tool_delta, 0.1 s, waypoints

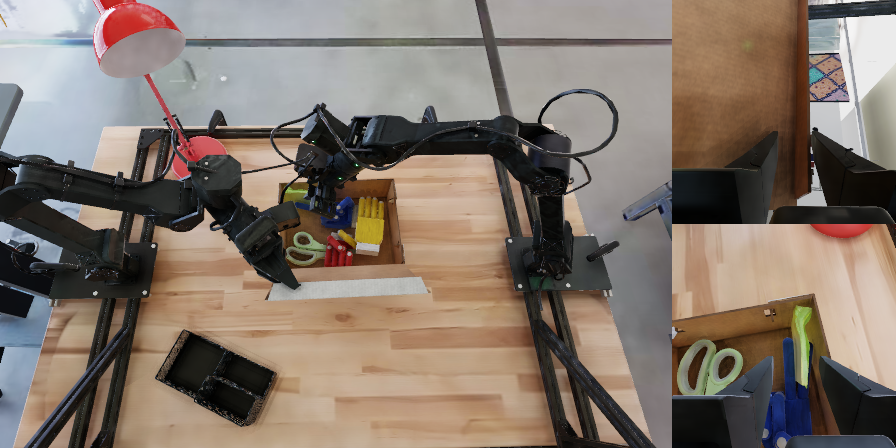R -47 721 400, -54 84 5, 12 2 99, 34. L -60 577 151, 67 10 -74, 3 -99 -10, 23. Camera 834, 1 92 40, 100 -1 0

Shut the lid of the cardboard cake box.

R500500500500500500499 L499500476501499502501
